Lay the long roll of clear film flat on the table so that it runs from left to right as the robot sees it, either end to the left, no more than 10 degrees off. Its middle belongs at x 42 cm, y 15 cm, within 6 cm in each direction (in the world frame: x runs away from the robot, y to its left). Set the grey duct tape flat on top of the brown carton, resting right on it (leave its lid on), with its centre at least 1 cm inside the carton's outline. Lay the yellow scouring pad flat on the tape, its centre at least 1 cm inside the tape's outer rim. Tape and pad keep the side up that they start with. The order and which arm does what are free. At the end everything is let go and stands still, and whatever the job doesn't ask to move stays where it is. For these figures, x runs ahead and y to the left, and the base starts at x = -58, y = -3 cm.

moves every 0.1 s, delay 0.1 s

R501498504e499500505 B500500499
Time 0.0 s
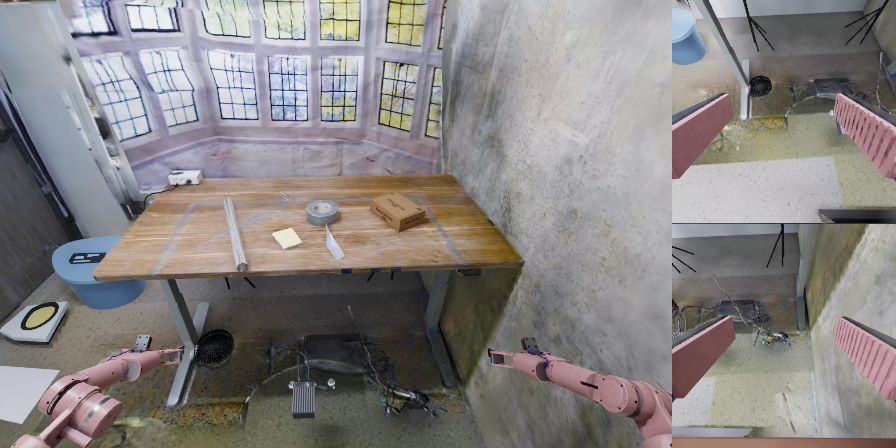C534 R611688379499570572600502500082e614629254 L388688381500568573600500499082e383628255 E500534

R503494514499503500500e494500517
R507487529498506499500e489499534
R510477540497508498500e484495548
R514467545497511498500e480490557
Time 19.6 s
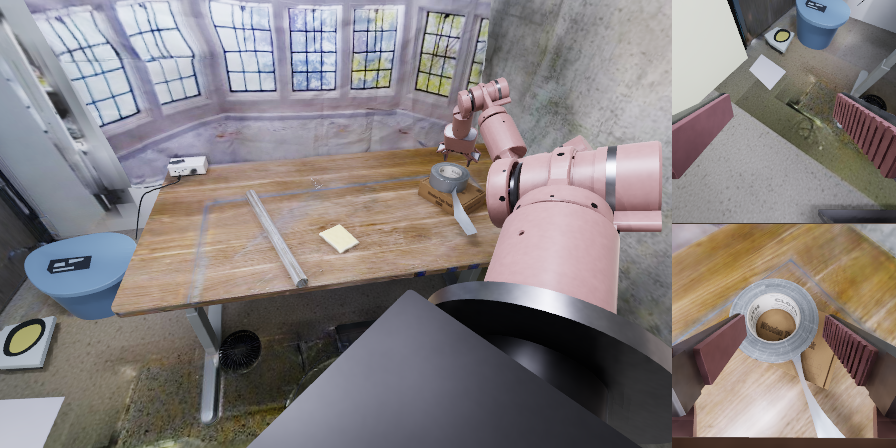C541 R597636489530578555588501452069e593587384 L316686260448568551570500571082e402627168 E455541

R476482490500496500510
R483487493500497500505
R492493496
R498498499
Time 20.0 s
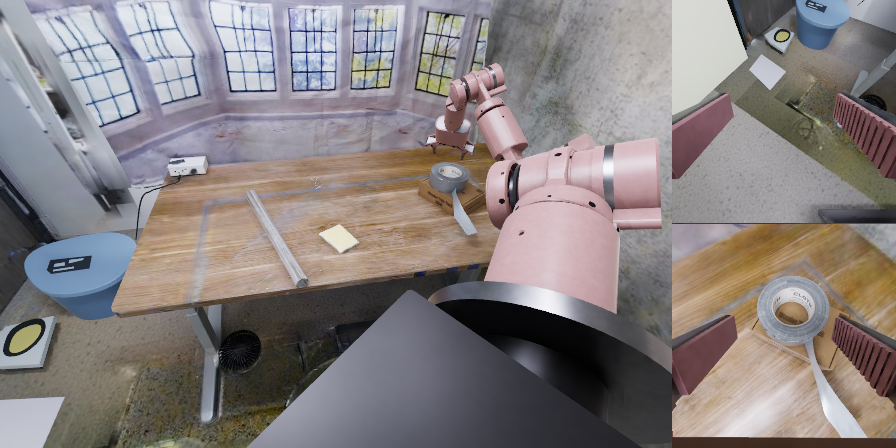C541 R587629485527578557590501457079e594586384 L316686260448568551570500571082e402627168 E455541

hold
hold
R495507500500497499500e500504497
R480526497499488496500e500515490
R457549490498477494500e498528481
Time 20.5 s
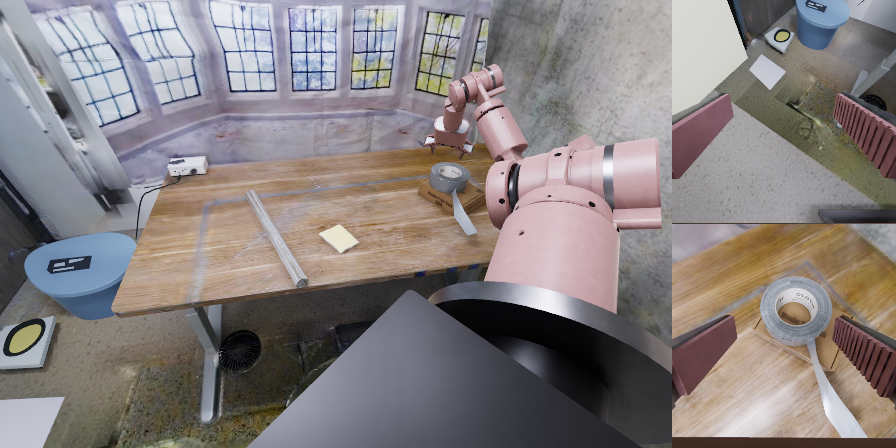C541 R586629485526577558591500458079e594586384 L316686260448568551570500571082e402627168 E455541

R428565479498467494500e495538472
R397572463499460497500e490543466
R372567445500457501500e485543462
R360551430502458505500e480540462
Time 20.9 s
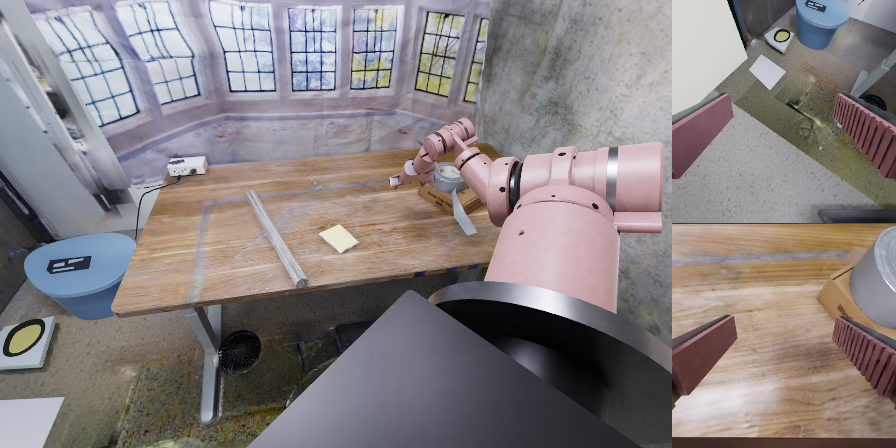C541 R549657473498576565599491513079e592603371 L316686260448568551570500571082e402627168 E455541

R365529424504463509500e479533465
R389511431504472509500e482524472
R432501455502483507500e487513484
R474499483501493503500e495505493
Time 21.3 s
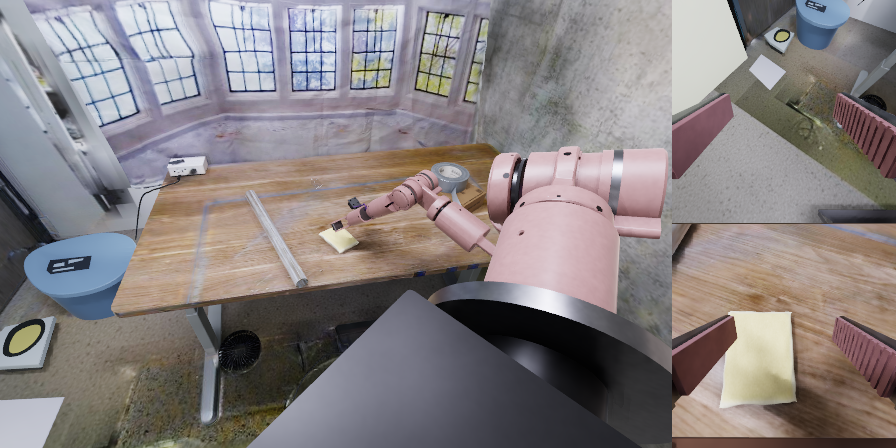C541 R499668445460571558582499558079e585615358 L316686260448568551570500571082e402627168 E455541

R496500497
hold
hold
hold
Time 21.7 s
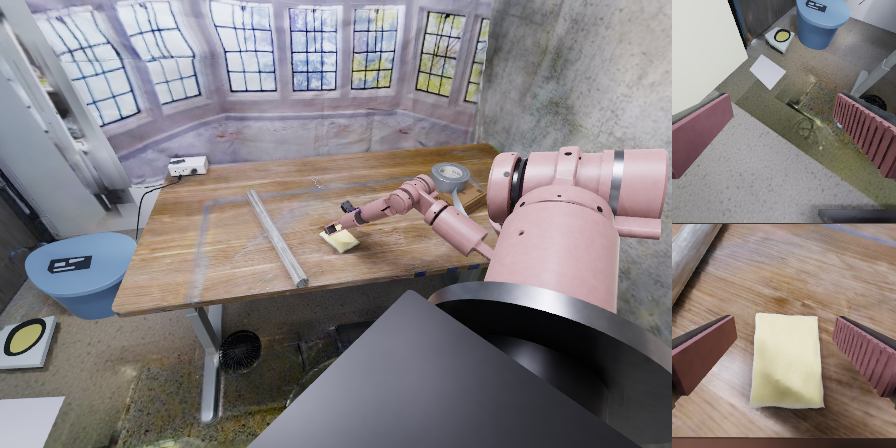C541 R496668442457570557579499561079e584616356 L316686260448568551570500571082e402627168 E455541

R501505499
R503509499
R504511498499501500500
R503511497
R502510498
